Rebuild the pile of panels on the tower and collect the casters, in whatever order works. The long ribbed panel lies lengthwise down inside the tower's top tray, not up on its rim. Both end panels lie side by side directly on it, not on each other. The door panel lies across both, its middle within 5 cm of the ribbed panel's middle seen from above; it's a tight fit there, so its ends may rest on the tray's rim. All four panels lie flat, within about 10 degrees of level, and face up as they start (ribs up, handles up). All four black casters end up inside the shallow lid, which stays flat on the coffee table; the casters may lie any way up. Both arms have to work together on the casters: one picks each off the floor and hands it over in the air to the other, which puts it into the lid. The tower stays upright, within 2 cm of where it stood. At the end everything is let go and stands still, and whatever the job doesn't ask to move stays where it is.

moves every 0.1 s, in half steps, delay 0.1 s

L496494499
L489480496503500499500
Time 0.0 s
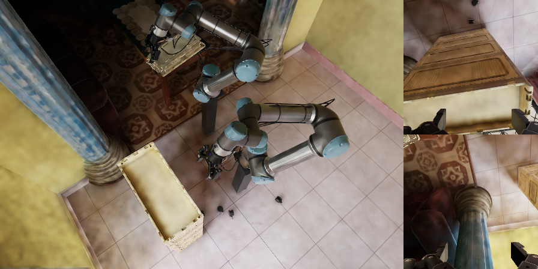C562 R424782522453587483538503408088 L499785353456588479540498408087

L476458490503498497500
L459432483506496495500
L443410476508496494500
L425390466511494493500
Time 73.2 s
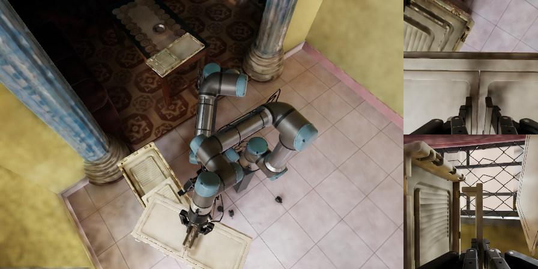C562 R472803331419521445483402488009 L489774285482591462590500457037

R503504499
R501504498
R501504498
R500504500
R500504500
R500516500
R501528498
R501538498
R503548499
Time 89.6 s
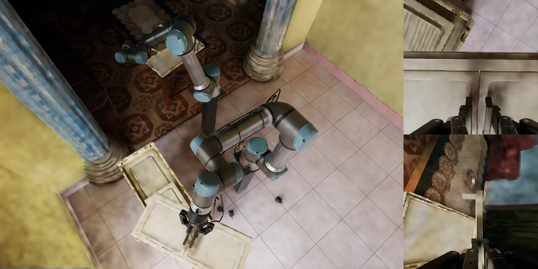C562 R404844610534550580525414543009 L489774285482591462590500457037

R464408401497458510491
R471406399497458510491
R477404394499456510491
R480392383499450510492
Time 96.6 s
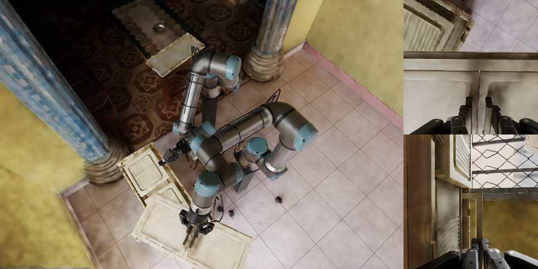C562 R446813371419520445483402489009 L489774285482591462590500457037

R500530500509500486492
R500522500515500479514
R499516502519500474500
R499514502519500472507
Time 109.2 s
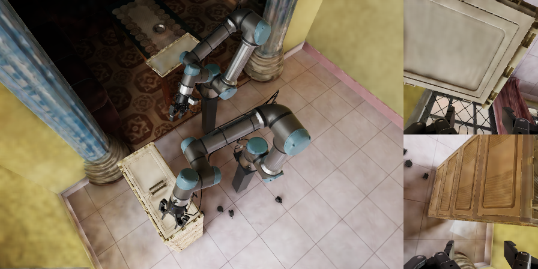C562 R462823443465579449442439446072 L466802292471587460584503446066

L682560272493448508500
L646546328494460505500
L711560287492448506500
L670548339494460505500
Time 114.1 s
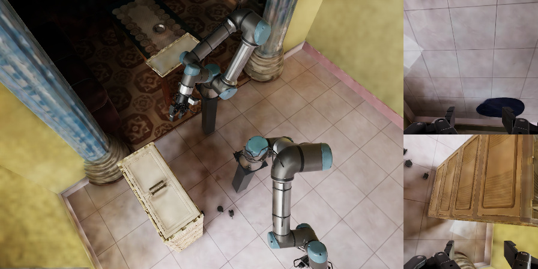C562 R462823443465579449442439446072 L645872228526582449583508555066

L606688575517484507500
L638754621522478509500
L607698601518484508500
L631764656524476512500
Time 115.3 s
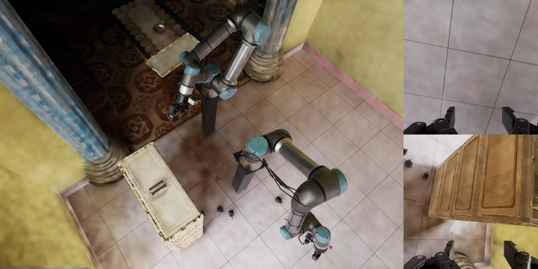C562 R462823443465579449442439446072 L679945274524594474568503574066

L532726751519474519500
L518672698514480515500
L501708758517474520500
L494656701514480515500
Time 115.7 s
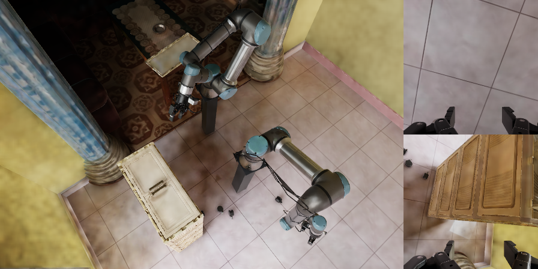C562 R462823443465579449442439446072 L683973304518597484559502581066

L471684753517476520500
L471636694512482514500
L447654735515476519500
L455614679510482514500
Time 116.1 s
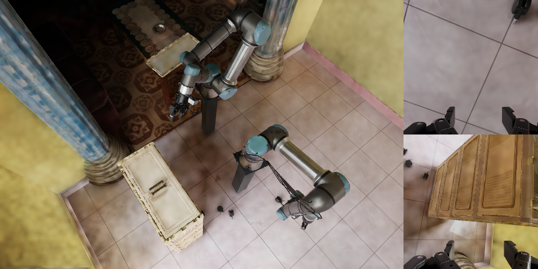C562 R462823443465579449442439446072 L681990327513599491552501585066

L432626709511478518500
L412626722510478520500
L425598678510482516500
L416592675510482516500
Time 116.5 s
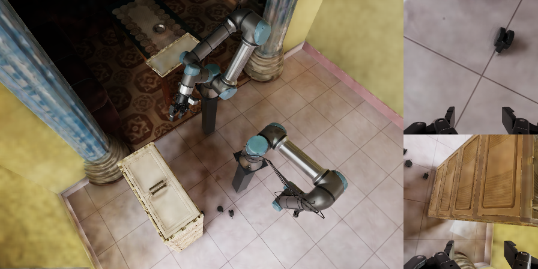C562 R462823443465579449442439446072 L673999353506600496544500590066

L420576649508484515500
L431558621505486512500
L451540583504490508500
L469522551503494505500
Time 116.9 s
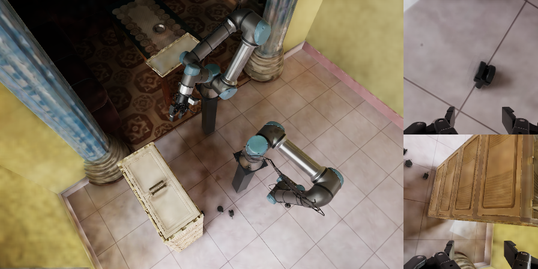C562 R462823443465579449442439446072 L663999370501600500538500592066

L483512526
L492506512
L496502505
hold
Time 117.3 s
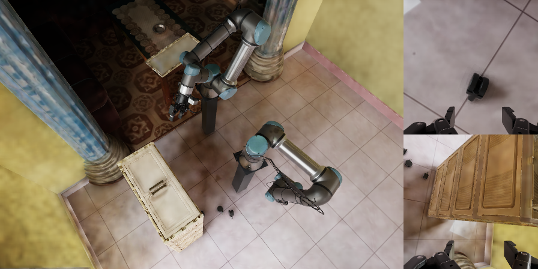C562 R462823443465579449442439446072 L662999373500600500537500593066

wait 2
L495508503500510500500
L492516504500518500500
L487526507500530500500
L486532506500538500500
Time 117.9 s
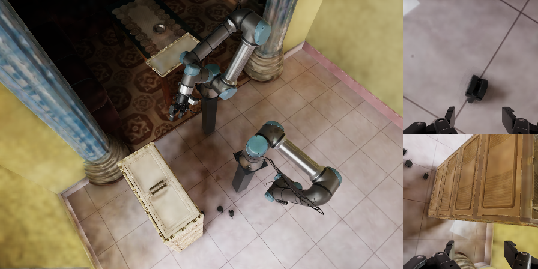C562 R462823443465579449442439446072 L661999374500600500543500590066

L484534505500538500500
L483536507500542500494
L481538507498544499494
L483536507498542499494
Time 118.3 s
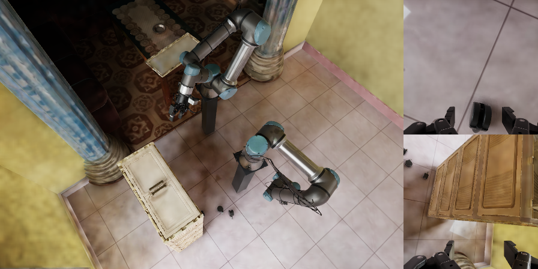C562 R462823443465579449442439446072 L659999375500600500558500582064

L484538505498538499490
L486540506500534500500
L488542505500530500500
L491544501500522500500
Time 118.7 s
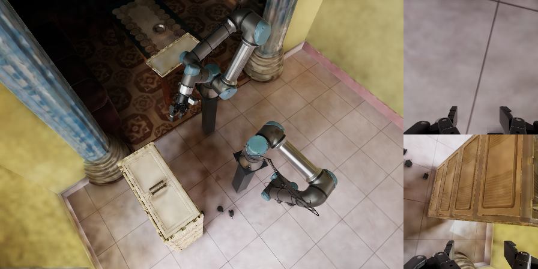C562 R462823443465579449442439446072 L657999376500600500568500573057

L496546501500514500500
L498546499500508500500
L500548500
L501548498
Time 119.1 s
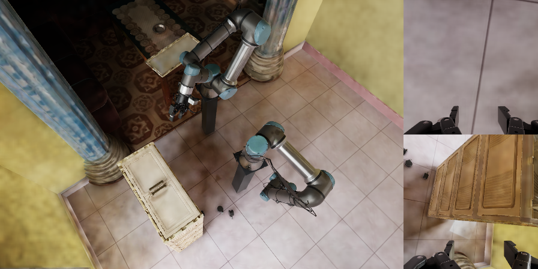C562 R462823443465579449442439446072 L656999376500600500572500570057

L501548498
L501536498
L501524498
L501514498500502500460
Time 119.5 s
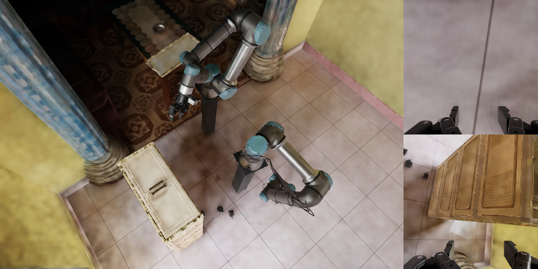C562 R462823443465579449442439446072 L656999376500600500572500569057

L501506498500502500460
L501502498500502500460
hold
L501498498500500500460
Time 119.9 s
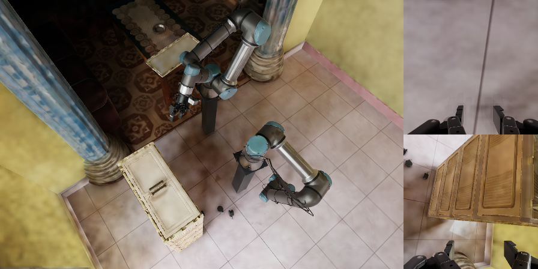C562 R462823443465579449442439446072 L656999376500600500572500569029

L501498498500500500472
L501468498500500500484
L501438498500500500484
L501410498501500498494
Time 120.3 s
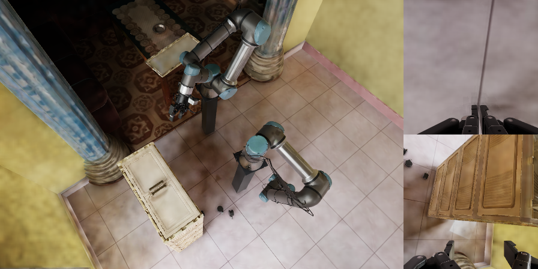C562 R462823443465579449442439446072 L656999376499600500573500569001

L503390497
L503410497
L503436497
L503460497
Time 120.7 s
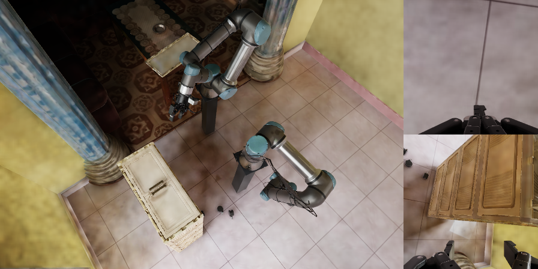C562 R462823443465579449442439446072 L656999376500600501573500569001

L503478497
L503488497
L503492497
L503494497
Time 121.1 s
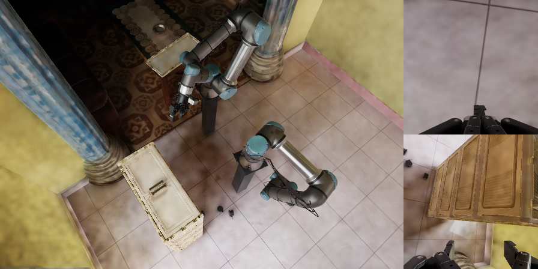C562 R462823443465579449442439446072 L656999376500600501573500569001

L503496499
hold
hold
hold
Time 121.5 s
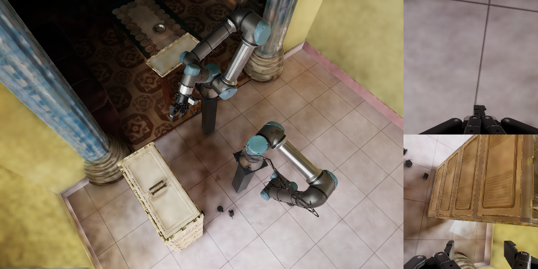C562 R462823443465579449442439446072 L656999376500600501573499569001

hold
L512498495500500500540
L522496490499500502540
L532494485499500502540
L534494484500500500540
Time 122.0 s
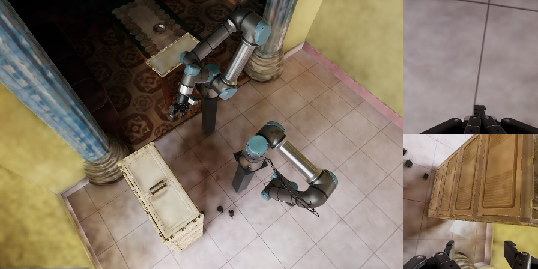C562 R462823443465579449442439446072 L658999375500600501572500569013

L540492481500500500540
L540492481500500500540
L542492480500500500531
L544492480500500500531
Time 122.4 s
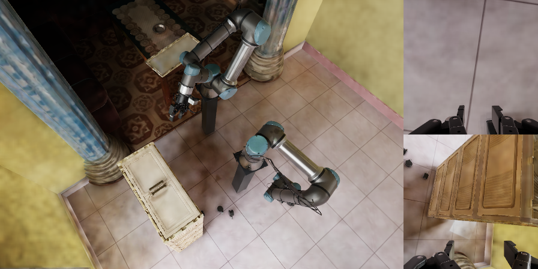C562 R462823443465579449442439446072 L662999373500600501572500569051

L541492482500500500521
L541492482500500500507
L541492482
L544490480
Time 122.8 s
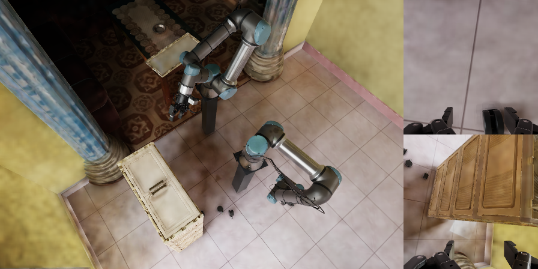C562 R462823443465579449442439446072 L667999371500600501572500569072

L544490480
L541492482
L540492481
L539492483
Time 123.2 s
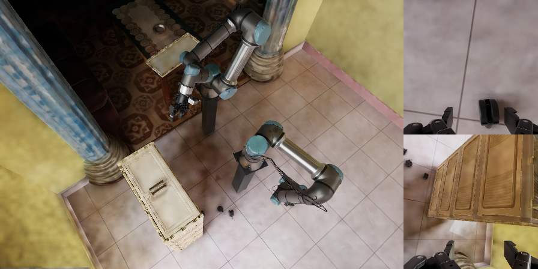C562 R462823443465579449442439446072 L672999368500600501572500569072

L536494484
L534494485
L531494487
L527494487
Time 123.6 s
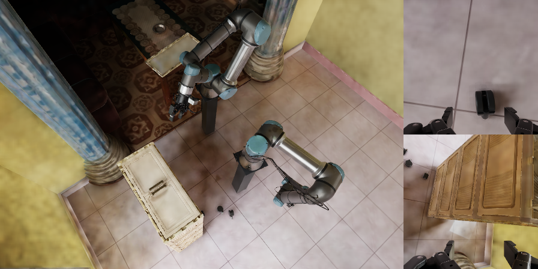C562 R462823443465579449442439446072 L676999366500600501572500569072

L524494489
L522496490
L519496491
L519498493
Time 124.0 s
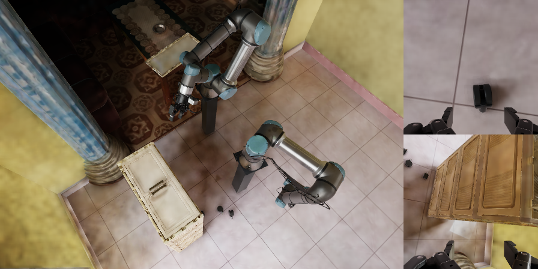C562 R462823443465579449442439446072 L679999365500600501572500569072

L517498493
L517498493
L514498494
L514498494
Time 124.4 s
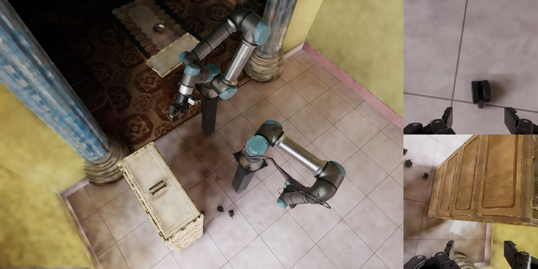C562 R462823443465579449442439446072 L681999364500600501572500569072

L512498495
L512498495
L509498497
L509498497
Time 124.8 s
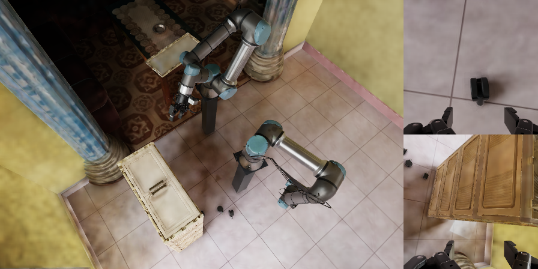C562 R462823443465579449442439446072 L682999364500600501572500569072

L509498497
L509498497
L509498497
L509498497
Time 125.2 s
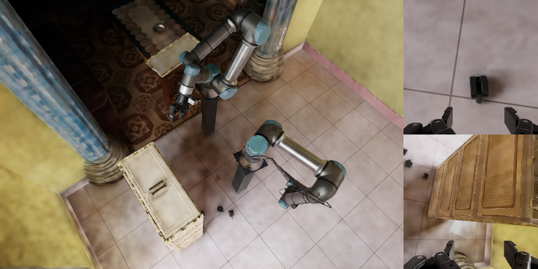C562 R462823443465579449442439446072 L683999363500600501572500569072

L509498497
L509498497
L509498497
L509500497
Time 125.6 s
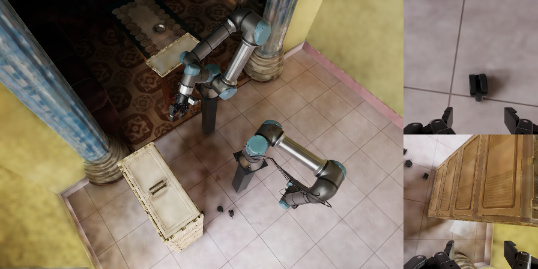C562 R462823443465579449442439446072 L684999363500600501572500569072

L507500498
L505500497
hold
hold
